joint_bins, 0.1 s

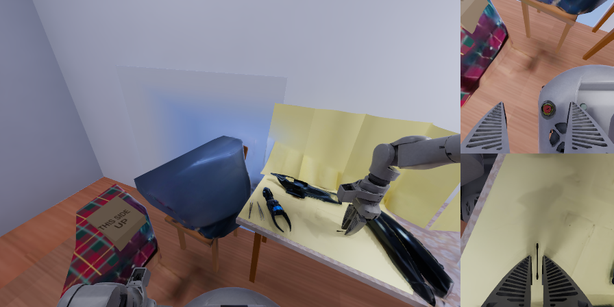R joints 34 -59 -142 -75 31 -6 53, 358 -442 16, 0 7 -100, 100 -10 -1, 20. L joints 98 6 -6 -124 -1 77 -7, 169 283 -166, 32 0 -95, 0 -100 0, 119. Base. Camera -118 24 627, 87 -1 -50, 0 -100 1

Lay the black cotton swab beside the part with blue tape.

127 128 128 129 128 128 128 41 128 128 128 128 128 128 128 252 128 128 128
